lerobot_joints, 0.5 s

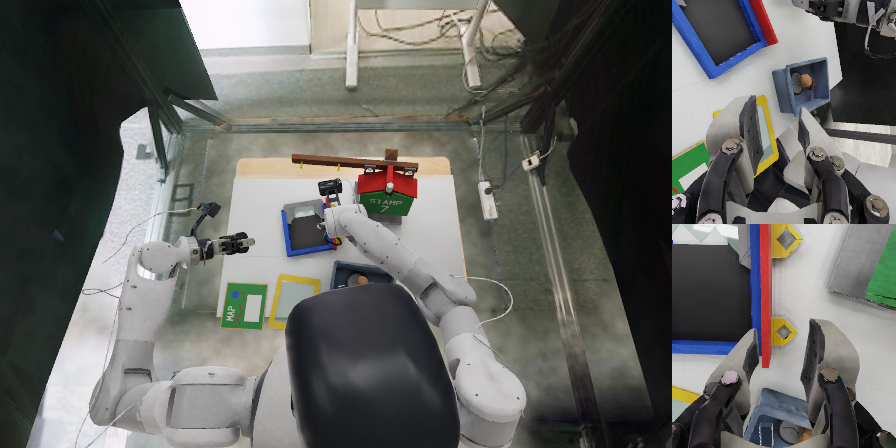R joints -41 -84 30 -75 -57 43 80, 519 20 120, 43 8 -90, 19 -98 1, 33. L joints 94 -41 -92 -97 -15 -12 -68, 405 267 225, 34 -80 -48, -27 -58 77, 27. Camera 29 17 1239, 39 1 -92, 0 -100 -1
{"right_j1.pos": -40.9, "right_j2.pos": -83.9, "right_j3.pos": 30.0, "right_j4.pos": -74.5, "right_j5.pos": -57.1, "right_j6.pos": 43.0, "right_j7.pos": 80.0, "right_grip.pos": 26, "left_j1.pos": 93.7, "left_j2.pos": -40.5, "left_j3.pos": -91.7, "left_j4.pos": -97.1, "left_j5.pos": -15.1, "left_j6.pos": -12.5, "left_j7.pos": -68.0, "left_grip.pos": 22}

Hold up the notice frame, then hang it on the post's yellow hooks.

{"right_j1.pos": -40.9, "right_j2.pos": -87.6, "right_j3.pos": 28.9, "right_j4.pos": -66.8, "right_j5.pos": -53.9, "right_j6.pos": 42.4, "right_j7.pos": 74.7, "right_grip.pos": 25, "left_j1.pos": 95.3, "left_j2.pos": -36.9, "left_j3.pos": -92.7, "left_j4.pos": -93.1, "left_j5.pos": -23.0, "left_j6.pos": -19.4, "left_j7.pos": -69.9, "left_grip.pos": 22}
